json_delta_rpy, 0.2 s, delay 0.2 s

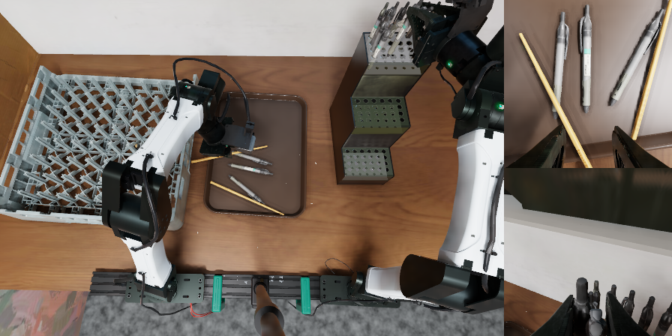R 467 -259 481, 91 39 -16, 39 -92 -1, 19. L 348 90 130, -8 -32 -94, -98 21 1, 29. Camera 24 19 906, 34 1 -94, 2 -100 -1

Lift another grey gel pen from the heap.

{"right": {"position": {"x": -0.2, "y": -0.1, "z": -0.6}, "rotation": {"roll": 0.1, "pitch": 0.2, "yaw": -0.1}, "grip": 0.00}, "left": {"position": {"x": -0.2, "y": 0.7, "z": -0.2}}}
